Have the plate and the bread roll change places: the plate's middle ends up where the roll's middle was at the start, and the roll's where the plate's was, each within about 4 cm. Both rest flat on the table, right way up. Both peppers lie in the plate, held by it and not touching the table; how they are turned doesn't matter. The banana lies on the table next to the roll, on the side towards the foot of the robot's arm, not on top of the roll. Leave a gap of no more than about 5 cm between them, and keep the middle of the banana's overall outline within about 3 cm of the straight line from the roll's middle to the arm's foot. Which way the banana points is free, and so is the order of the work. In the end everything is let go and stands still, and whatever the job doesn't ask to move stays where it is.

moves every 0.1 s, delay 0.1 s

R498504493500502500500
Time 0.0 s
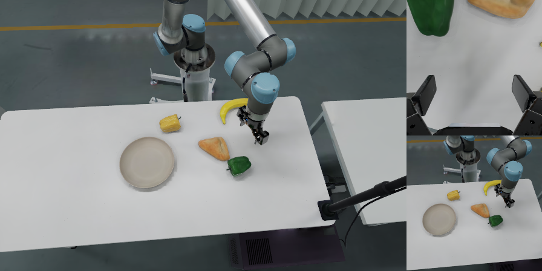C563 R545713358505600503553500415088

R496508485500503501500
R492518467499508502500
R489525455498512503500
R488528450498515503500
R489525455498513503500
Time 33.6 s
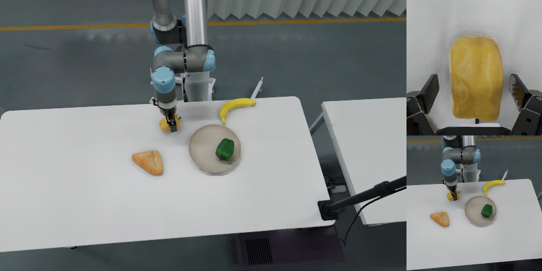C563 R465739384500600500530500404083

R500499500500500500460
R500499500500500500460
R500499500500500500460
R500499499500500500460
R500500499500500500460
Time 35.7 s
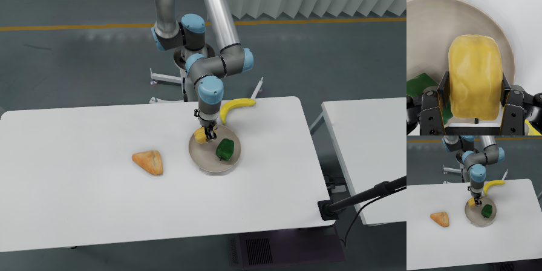C563 R505729365499600500530500404055

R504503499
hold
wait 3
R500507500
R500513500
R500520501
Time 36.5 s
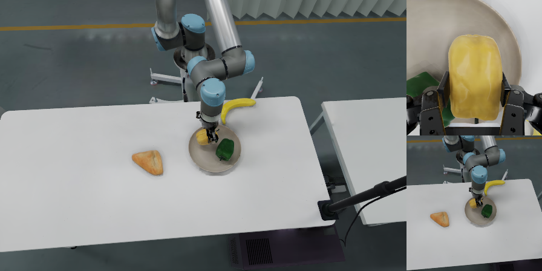C563 R506731364500600500530500404055

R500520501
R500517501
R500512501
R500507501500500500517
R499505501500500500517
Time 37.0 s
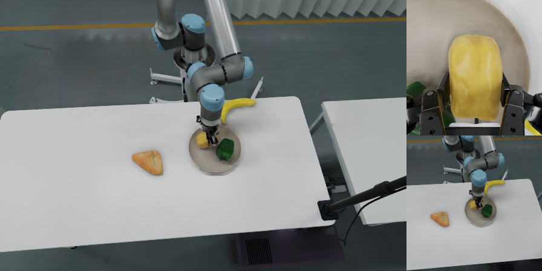C563 R506737365500600500530500404055

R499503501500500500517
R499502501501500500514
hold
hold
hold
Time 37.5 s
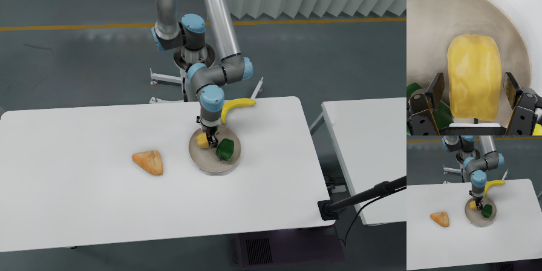C563 R506738365500600500530500404071

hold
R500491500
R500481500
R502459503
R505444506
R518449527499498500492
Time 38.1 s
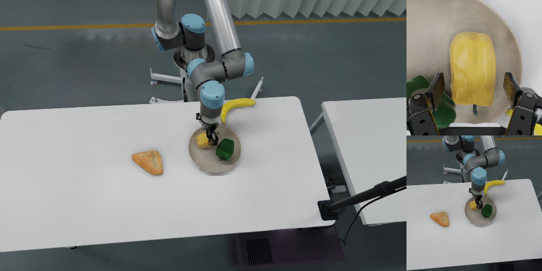C563 R506730365500600501530501404071

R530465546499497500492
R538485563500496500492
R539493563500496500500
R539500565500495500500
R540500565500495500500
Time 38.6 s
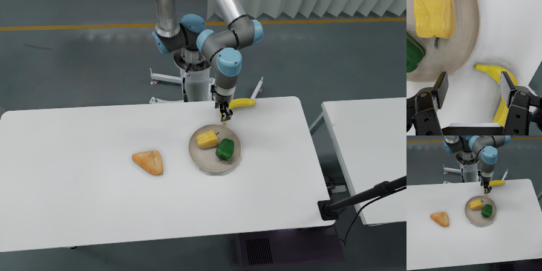C563 R520718387500600500534500406063

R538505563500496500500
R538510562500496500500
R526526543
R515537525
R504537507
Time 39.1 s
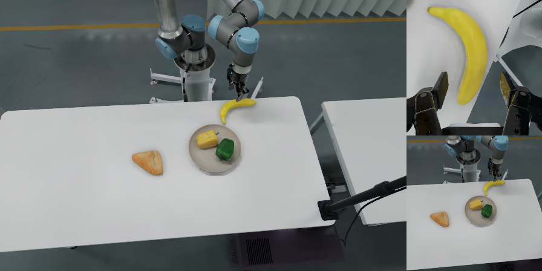C563 R535724412500600500540500408063

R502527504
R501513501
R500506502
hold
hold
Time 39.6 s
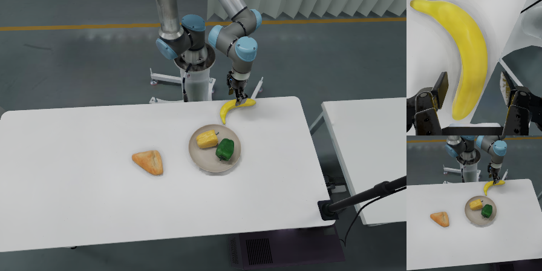C563 R536732413500600500540500408063

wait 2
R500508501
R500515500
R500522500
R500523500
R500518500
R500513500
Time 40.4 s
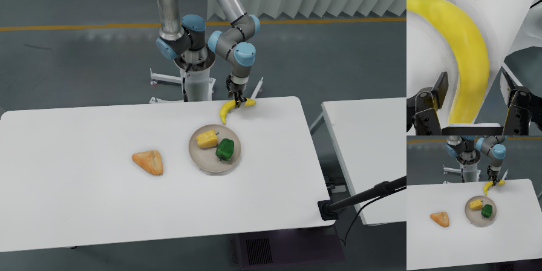C563 R536741413500600500540500408063

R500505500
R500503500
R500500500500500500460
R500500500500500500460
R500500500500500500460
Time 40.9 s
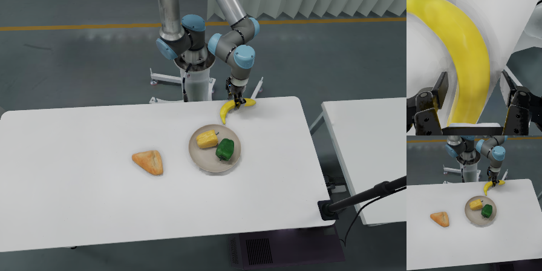C563 R536742413500600500540500408048

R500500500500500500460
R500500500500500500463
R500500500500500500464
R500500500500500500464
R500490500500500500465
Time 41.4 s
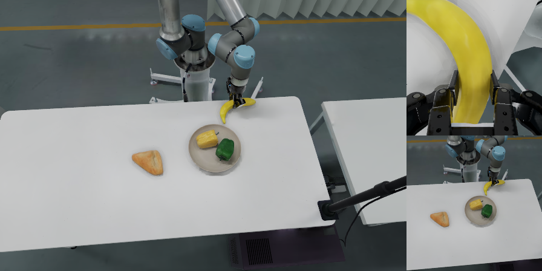C563 R536742413500600500540500408036

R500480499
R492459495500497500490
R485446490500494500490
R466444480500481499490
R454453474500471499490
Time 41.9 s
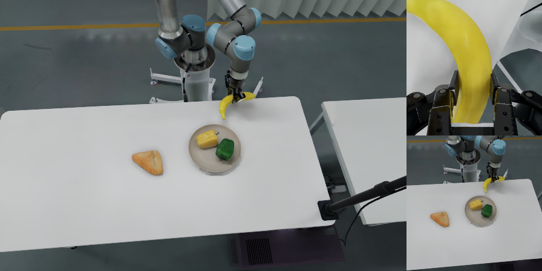C563 R532727411499600500545501411036

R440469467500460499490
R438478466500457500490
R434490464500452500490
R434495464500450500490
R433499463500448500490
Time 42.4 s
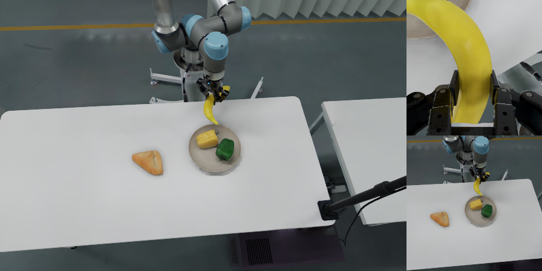C563 R506716397500600501590500456036

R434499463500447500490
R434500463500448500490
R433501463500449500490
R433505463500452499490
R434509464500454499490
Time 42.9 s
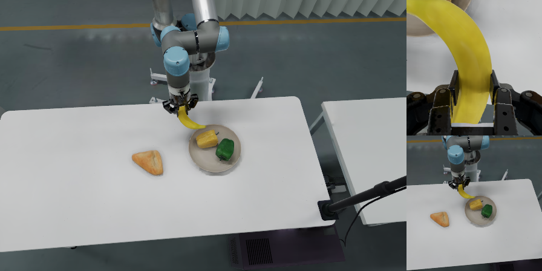C563 R475716381500600501593500536036

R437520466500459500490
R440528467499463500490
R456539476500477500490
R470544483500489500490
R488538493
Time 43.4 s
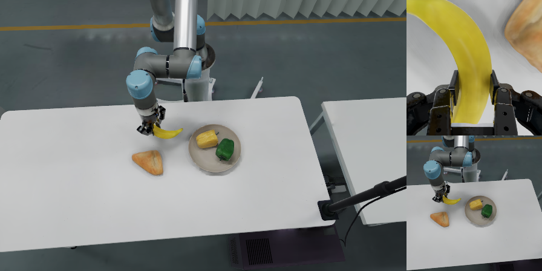C563 R450729367500600500560500580036

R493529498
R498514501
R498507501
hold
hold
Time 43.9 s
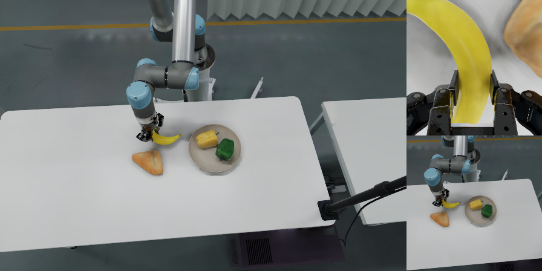C563 R448736366500600500560500580036

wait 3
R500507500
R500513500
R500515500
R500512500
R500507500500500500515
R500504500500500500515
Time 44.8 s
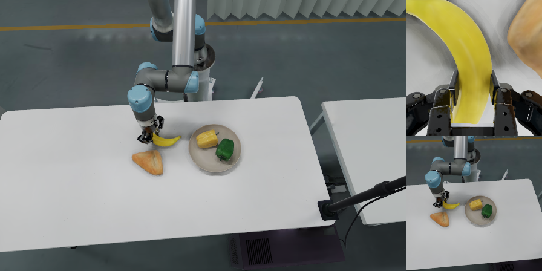C563 R448741367500600500560500580036

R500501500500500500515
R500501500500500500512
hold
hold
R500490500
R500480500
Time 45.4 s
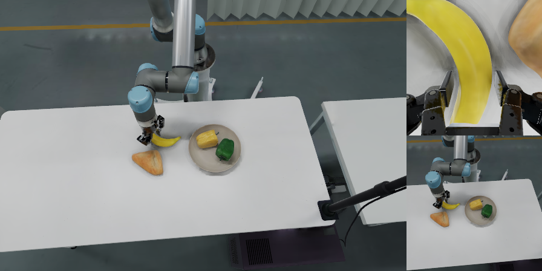C563 R448742367500600501560500580051

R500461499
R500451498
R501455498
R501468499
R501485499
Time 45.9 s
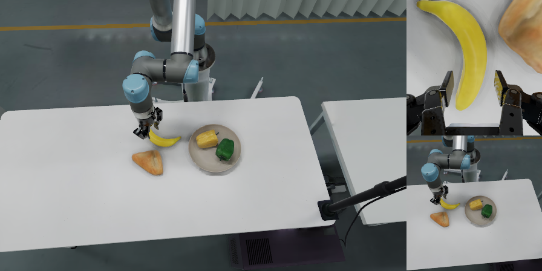C563 R448726367500600501560499580051

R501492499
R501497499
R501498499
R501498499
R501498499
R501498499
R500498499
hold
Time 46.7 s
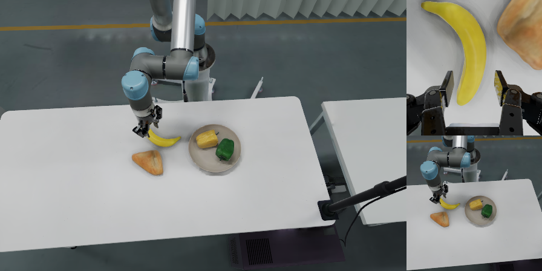C563 R448724367500600501560500580051

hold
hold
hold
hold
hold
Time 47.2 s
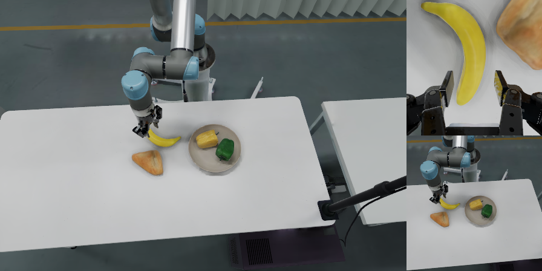C563 R448724366500600500560500580051

hold
hold
hold
hold
hold
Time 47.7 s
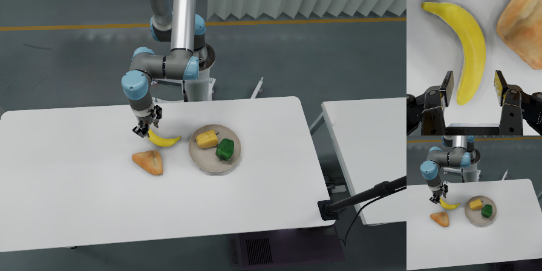C563 R448724366500600500560500580051

hold
hold
hold
hold
hold
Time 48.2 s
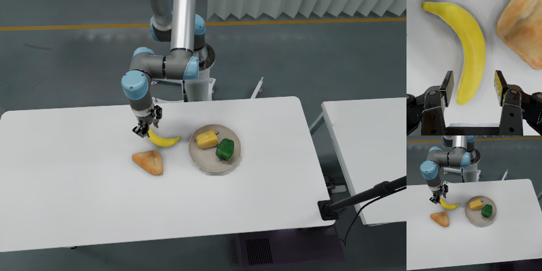C563 R448724366500600500560500580051

done
